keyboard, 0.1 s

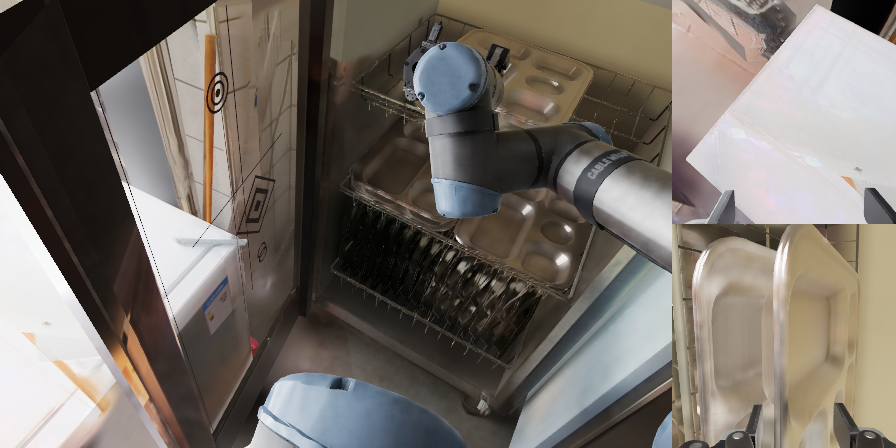R 286 426 675, 47 52 72, 28 -86 44, 52. L -466 407 279, -9 88 47, 99 1 16, 87. Camera 1019, 6 75 66, 100 -8 0

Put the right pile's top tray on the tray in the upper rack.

R> a5 r3 s7
